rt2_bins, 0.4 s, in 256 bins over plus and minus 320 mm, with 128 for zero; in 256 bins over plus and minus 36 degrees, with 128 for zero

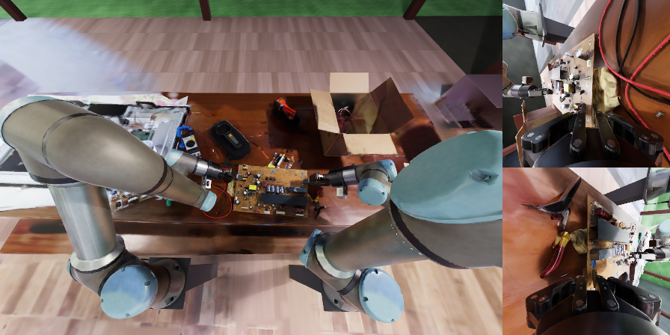R 401 -252 34, 16 70 -70, -3 71 70, 15. L 419 73 30, 1 -79 -61, 16 60 -78, 15. Camera 75 2 775, 48 1 -88, 1 -100 -1

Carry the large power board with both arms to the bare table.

0 128 128 140 129 127 128 255 128 128 140 128 128 128 255
